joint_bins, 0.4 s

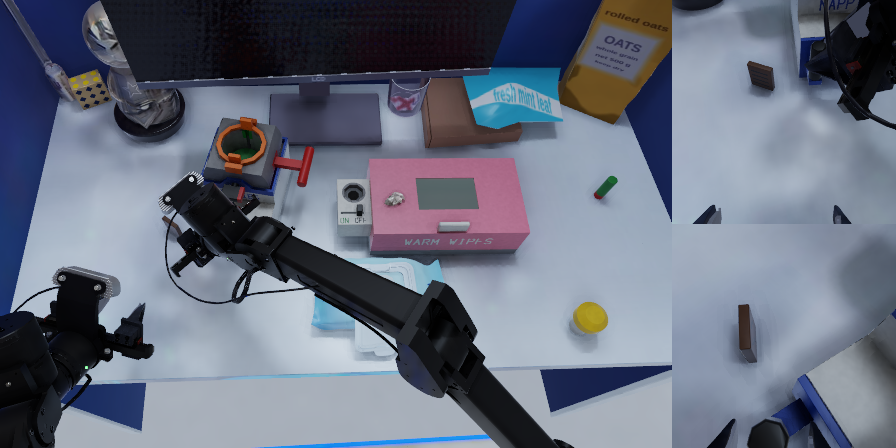R joints 55 142 127 -29 8 6, 412 203 74, 51 48 -71, 68 -73 0, 35. L joints 16 41 31 -29 24 19, 260 294 142, 77 -24 -59, -29 -96 0, 55. Camera 7 20 851, 46 -5 -89, -6 -100 2

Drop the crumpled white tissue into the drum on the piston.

128 128 128 128 128 127 102 128 128 128 128 128 128 162
